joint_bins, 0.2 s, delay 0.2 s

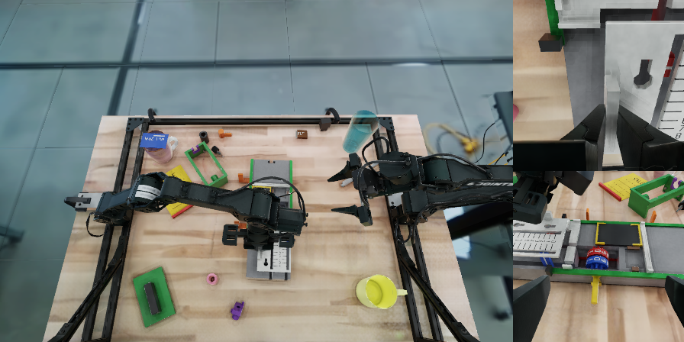R joints -3 39 32 -27 -3 -3, 7 -196 195, -1 85 -53, 100 1 0, 81. L joints -10 136 124 -78 15 -96, -119 7 100, -26 1 -97, -5 -100 0, 7. Camera -262 10 937, 42 0 -91, 0 -100 -1

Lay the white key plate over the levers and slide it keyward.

128 128 128 128 128 128 254 128 127 124 131 128 128 0
